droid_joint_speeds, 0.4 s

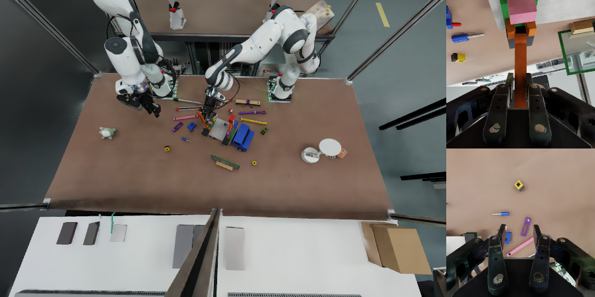R joints 12 -22 9 -131 -4 117 48, 450 -372 364, 15 -7 -99, -41 -91 0, 43. L joints -53 30 -16 -108 102 135 61, 386 -110 166, 81 -27 -52, 41 90 16, 16. Camera 877 25 1053, -31 0 -95, -2 100 0

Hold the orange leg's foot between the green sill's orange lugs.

[0.00, 0.00, 0.00, 0.00, 0.00, 0.00, 0.00, 0.49, 0.07, -0.05, 0.01, -0.08, 0.20, 0.14, -0.33, 1.00]
